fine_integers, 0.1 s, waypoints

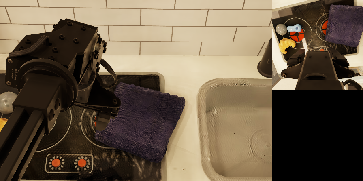R 277 -23 105, 11 11 -99, -17 -98 -13, 56. Camera 13 -104 564, 54 2 -84, 3 -100 0
27723,-2335,10549,-30035,2711,-1558,5600

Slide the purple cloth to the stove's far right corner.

28600,-3873,10041,-30035,2711,-1558,3502
